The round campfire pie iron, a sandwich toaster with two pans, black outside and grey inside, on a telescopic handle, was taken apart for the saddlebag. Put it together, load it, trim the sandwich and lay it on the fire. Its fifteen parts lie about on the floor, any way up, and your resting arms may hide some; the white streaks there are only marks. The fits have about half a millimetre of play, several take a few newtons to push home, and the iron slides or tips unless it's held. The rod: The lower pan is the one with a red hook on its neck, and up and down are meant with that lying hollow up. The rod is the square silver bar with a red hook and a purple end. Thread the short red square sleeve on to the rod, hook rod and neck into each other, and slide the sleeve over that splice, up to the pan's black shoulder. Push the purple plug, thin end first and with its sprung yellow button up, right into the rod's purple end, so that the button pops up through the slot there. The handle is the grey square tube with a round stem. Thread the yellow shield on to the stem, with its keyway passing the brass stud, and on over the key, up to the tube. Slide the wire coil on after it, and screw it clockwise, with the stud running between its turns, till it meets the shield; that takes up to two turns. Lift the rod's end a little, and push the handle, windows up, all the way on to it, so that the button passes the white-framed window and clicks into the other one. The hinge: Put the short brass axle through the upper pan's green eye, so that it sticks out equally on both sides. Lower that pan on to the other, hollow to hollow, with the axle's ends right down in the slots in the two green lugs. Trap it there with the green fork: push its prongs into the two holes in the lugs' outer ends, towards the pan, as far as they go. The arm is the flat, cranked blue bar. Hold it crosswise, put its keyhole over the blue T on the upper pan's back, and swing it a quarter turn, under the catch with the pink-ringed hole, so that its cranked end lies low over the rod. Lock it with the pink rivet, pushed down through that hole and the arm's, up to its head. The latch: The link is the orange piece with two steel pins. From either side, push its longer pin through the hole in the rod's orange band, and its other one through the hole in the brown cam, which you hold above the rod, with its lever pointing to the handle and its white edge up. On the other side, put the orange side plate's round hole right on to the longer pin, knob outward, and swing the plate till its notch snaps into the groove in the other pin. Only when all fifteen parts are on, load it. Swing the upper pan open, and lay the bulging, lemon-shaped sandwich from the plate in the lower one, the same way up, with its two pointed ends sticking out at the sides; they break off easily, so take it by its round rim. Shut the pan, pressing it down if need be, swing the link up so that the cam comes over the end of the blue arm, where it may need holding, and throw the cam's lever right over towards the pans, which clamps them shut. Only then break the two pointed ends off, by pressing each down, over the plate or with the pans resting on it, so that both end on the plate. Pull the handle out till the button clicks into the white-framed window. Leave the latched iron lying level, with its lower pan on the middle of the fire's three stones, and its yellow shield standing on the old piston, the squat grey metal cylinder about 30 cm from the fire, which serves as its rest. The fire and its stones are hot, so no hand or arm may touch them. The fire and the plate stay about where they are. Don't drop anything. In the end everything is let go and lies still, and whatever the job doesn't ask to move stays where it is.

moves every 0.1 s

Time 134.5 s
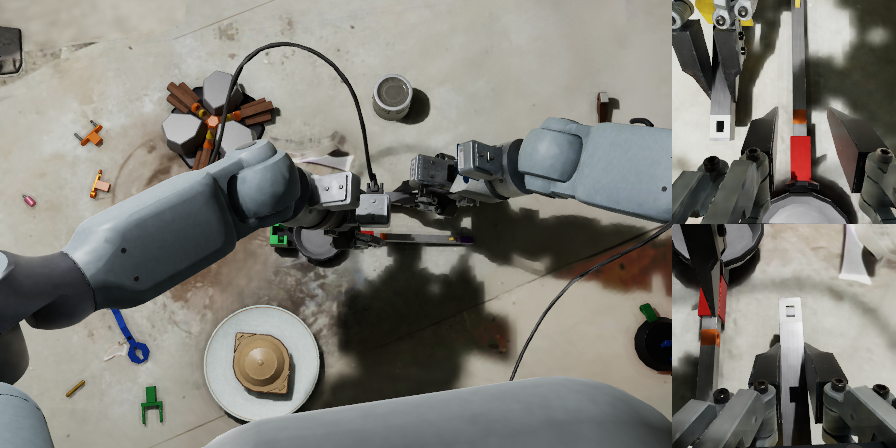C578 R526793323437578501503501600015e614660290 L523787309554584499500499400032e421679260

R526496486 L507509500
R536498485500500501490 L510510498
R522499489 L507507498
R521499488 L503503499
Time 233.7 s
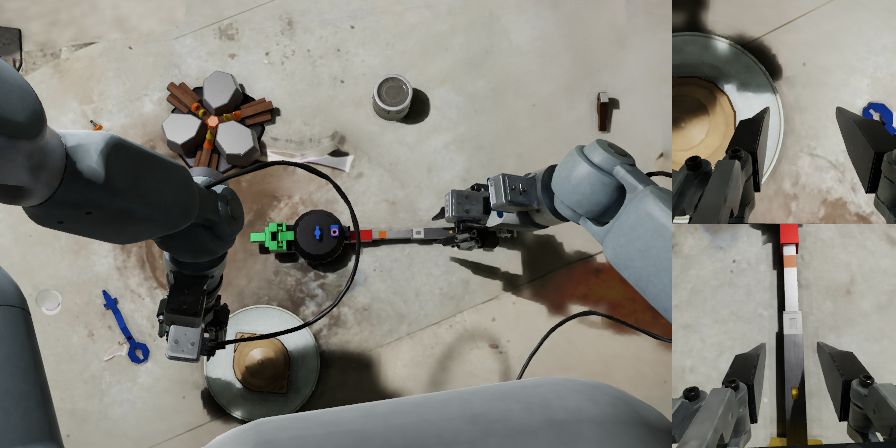C578 R541790309448585497495501600036e623681246 L453779260484586452402489514043e430631295

L484498491498519501500e497507498
L487499491498518500500
L488499492498519500500
L486500492498519501500
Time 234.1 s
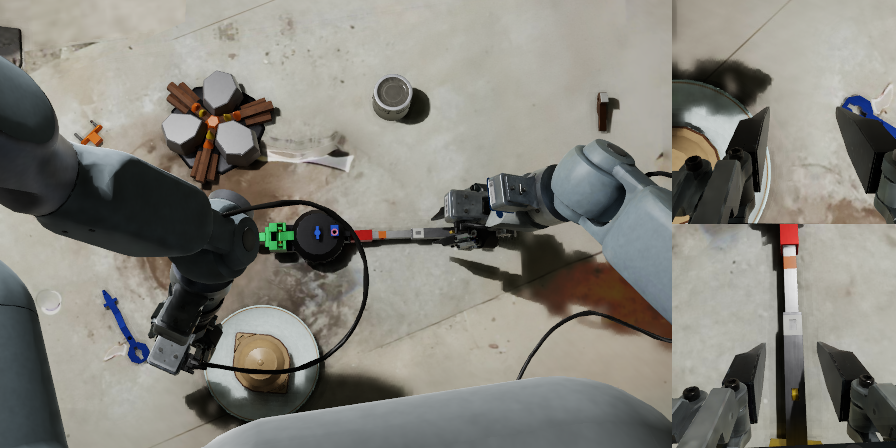C578 R541790309447585497495501600036e623681246 L447779257471586457409489540043e431633295

L485501493498519501500e504507500
L486501495498519501500e501508499
L488501496499518500500
L489501497499519500500
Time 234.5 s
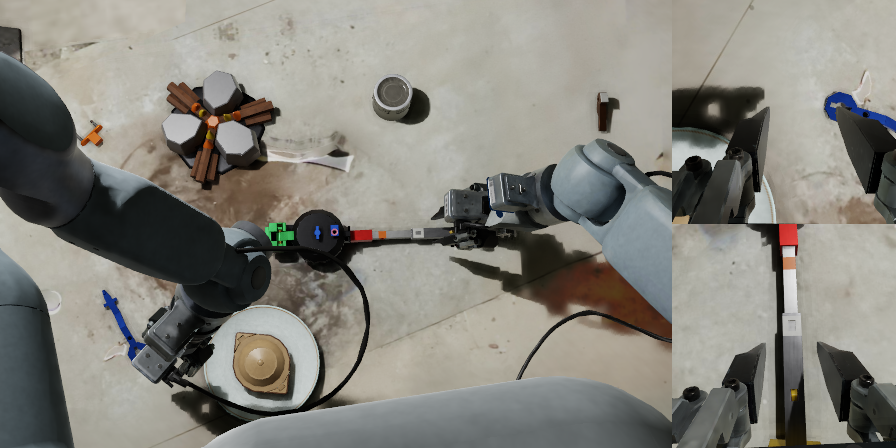C578 R541790310447585497495500600036e623681246 L442780257459585467424489564043e434635296

L488501497499519501500
L488502498499520500500
L489502498499520500500e503508499
L489501498499519501500e502510498
